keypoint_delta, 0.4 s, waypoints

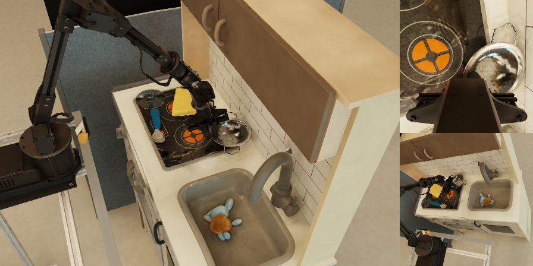R 25 669 671, 27 96 3, 95 -28 13, 11. Camera 775, 0 71 71, 100 0 0

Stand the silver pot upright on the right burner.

R490485503510496500490502498
